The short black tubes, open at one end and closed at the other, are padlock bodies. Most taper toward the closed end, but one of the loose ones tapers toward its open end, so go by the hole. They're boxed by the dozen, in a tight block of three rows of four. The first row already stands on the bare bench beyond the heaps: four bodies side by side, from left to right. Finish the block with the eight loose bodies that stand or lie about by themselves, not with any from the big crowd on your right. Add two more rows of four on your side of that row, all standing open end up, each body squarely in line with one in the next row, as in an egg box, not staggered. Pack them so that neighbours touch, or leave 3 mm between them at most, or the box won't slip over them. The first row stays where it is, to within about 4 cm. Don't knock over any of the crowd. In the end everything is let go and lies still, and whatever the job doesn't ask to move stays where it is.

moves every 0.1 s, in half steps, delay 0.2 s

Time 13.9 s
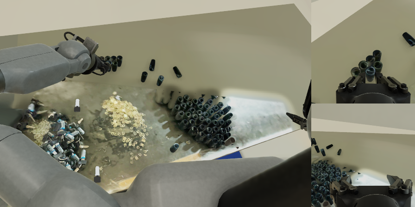C561 R655661343463559572589501545090e662627199 L493708402534575556586501448024e425603299

hold
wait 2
L495488493499502504500
L488478484499506506500
L477470482502528525500
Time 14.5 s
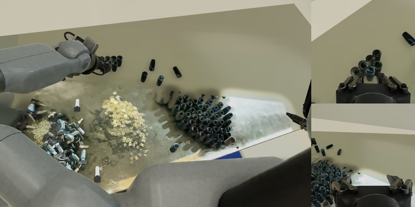C561 R655661343463559572589501545090e662627199 L493708401533576556585501448030e425603299

L465472480503548545500
L463474490501558559500
L462484494498564564500
L460490500493564568505
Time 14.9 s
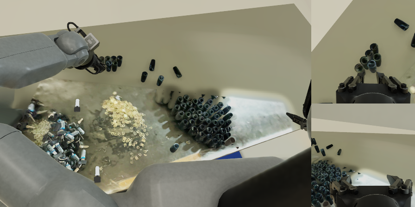C561 R655661343463559572589501545090e662627199 L488704397527583548567519428030e427595300

L451492500493562570505
L455492503493562572508
L453498501490560573506
L455500503490558573508
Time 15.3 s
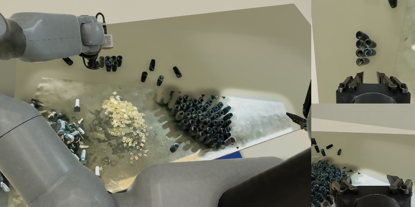C561 R655661343463559572589501545090e662627199 L480702396503593536511536407035e442579310

L453500503492556574506
L453504501492554574500
L452508498492552574500
L445520501494536552500e548526530
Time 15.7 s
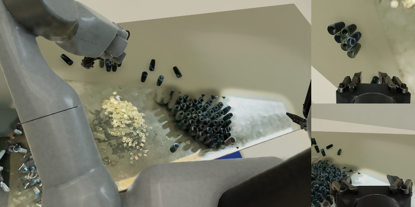C561 R655661343463559572589501545090e662627199 L470702397468587538455521413043e464570321

L439528502496518528500e487540516
L450526506498504510500
L476520510
L491510509
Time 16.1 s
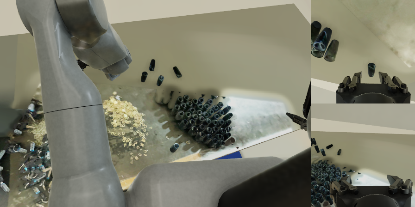C561 R655661343463559572589501545090e662627199 L459706398451575544433500425044e475574327

L495504503e480510499
Le482506497
hold
hold
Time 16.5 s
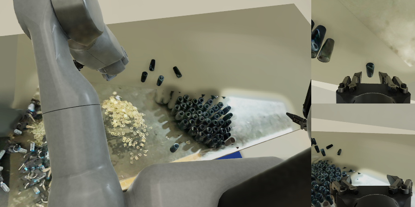C561 R655661343463559572589501545090e662627199 L457708399450575544433499426044e473576328

hold
hold
hold
L493512509
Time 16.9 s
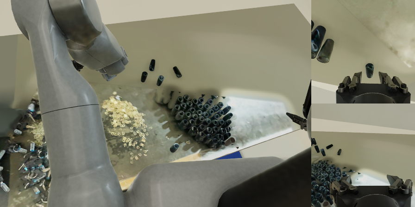C561 R655661343463559572589501545090e662627199 L457708399450575544433499425044e472577328

L483524516
L475536518
L468540521e467550505
L475530516e464544500
L485522508
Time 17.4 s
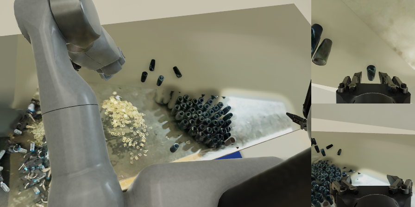C561 R655661343463559572589501545090e662627199 L454713403451575545433500426044e471581329

L497508506502500498460
L498504500500500500460
L498502498500500500468
L500502498500500500479
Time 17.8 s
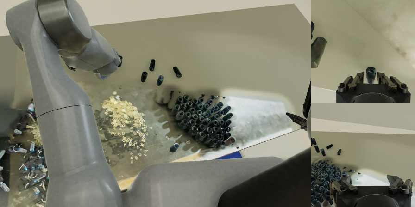C561 R655661343463559572589501545090e662627199 L451716405451575545433500426028e467587329

L500502498500500500479
L501502496498500500479
hold
hold
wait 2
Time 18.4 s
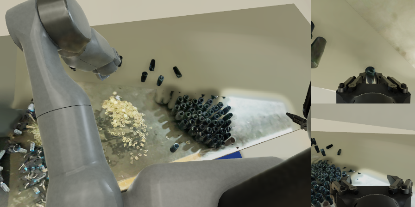C561 R655661343463559572589501545090e662627199 L451716405451575545433500426022e467586329

L500488498500498498490
L502474498501496496490
L512460498508484473490
L525454498514470452490e400474442
L529458496516458436490e376494426
L539470496520454426490
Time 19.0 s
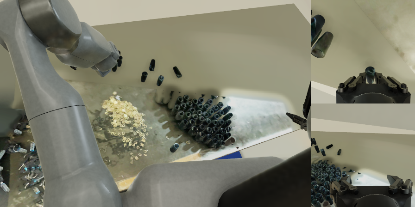C561 R655661343463559572589501545090e662627199 L453712403457580542441511420022e460584324

L537476498520452426490
L535478495518450428490
L537482496518448428490
L535486493515446430490
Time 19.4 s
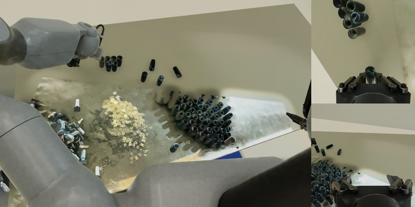C561 R655661343463559572589501545090e662627199 L461707401488589543485541410022e436587308

L538488490511446431490
L538488492509446431490
L538492492505446430490
L536494490503446430490
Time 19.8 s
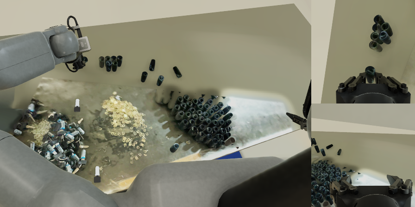C561 R655661343463559572589501545090e662627199 L469704400515584552544542420022e421600293

L542496490502454438490
L549500487498460447490
L552510492499478469490
L551520496500494490490
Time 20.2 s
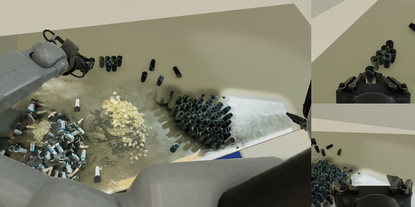C561 R655661343463559572589501545090e662627199 L478702398532571563583511446022e416610283

L534520505
L517516509e508518515
L498508510e503516505
L497504506
